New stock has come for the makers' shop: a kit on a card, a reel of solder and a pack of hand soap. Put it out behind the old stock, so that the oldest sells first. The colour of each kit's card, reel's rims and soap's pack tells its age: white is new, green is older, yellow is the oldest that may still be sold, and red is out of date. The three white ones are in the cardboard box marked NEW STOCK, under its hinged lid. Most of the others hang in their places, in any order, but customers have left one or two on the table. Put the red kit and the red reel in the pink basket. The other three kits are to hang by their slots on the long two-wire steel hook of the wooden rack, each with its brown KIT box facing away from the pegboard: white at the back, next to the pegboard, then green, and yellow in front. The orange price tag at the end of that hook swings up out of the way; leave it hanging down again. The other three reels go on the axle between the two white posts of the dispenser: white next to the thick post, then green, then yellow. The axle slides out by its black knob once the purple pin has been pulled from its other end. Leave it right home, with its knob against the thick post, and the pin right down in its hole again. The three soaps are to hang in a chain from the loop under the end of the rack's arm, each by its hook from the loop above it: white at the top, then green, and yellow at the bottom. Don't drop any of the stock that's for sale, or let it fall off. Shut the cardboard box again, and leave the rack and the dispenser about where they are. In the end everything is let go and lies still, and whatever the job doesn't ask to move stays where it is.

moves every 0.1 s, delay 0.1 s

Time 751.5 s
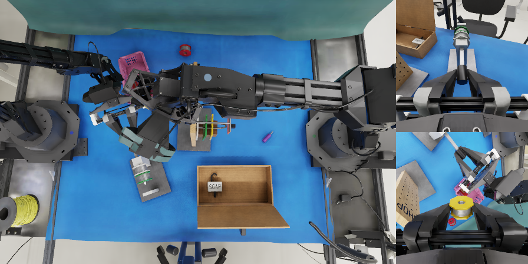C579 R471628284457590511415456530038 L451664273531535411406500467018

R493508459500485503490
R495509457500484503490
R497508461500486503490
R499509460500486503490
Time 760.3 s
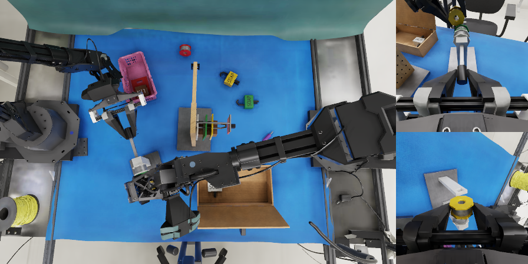C579 R465657240453586481418449473038 L450664275531535412406501467018

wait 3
R501501503
R503501505
R504500508
R504500509500501499490
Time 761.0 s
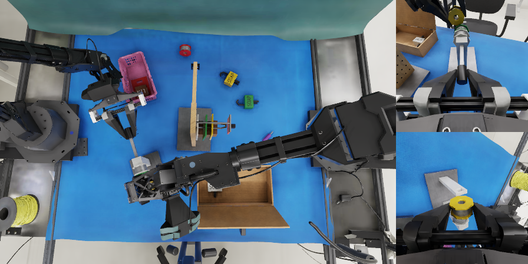C579 R466657240453586481418450473038 L450664275531535412406501467018

R504499508
R504499507
R501501507
R499503506
R498504506
R497506504
R496510503
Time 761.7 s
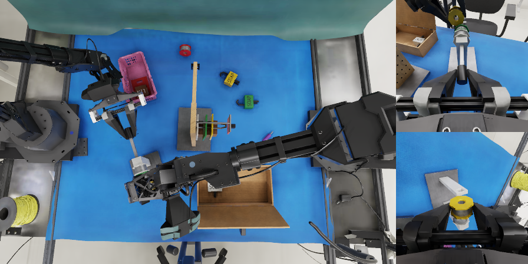C579 R465657240453586481418450473038 L450664275531535412406501467018

R497510503
R500500500500500500490
R500500500
hold
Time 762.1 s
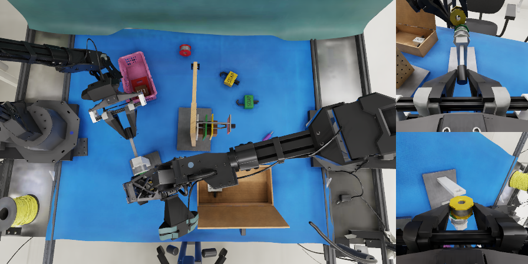C579 R465657240453586481418449473038 L450664275531535412406501467018

R500502502
R500501502
R500502502
R501501505
R502501507
R503502509501501499490
R505502510
R506501512
R506502512
